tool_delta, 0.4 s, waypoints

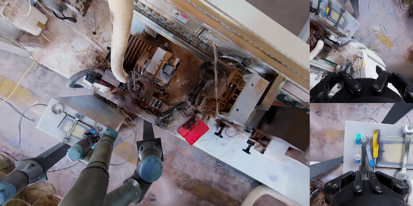R -351 1025 -313, 0 100 0, -90 0 45, 17. L -835 495 -141, -9 89 46, -99 -3 -14, 88. Camera 1280, 7 99 -8, 100 -7 0

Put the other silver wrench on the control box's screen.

R522611509500500504483
